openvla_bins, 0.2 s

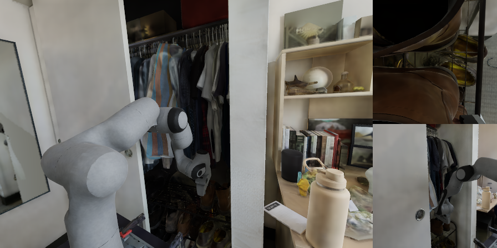R 125 433 995, 11 94 33, -38 35 -86, 38. Camera 490, -6 -98 -17

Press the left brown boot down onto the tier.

125 110 121 128 128 128 125
